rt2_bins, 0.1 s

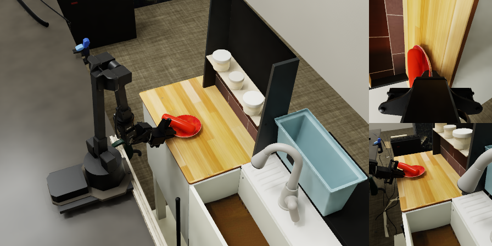R 222 65 17, 84 21 -49, -48 -11 -87, 5. Camera -106 -815 1030, 27 64 -72, 92 -39 0

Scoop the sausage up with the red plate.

0 128 128 128 128 128 128 255
